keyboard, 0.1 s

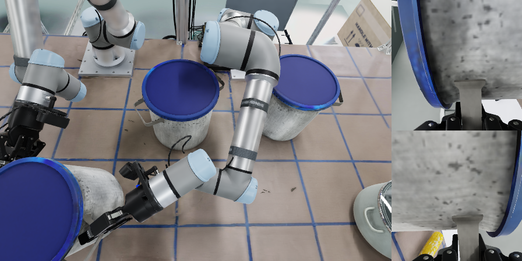R -435 543 176, -16 34 -93, -19 -93 -30, 23. L -211 546 30, -84 20 -50, 11 98 19, 21. Camera 795, 5 87 49, 100 -6 0

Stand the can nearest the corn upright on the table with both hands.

R> d2 f1 w3 x23 L> d2 f2 w3 x21
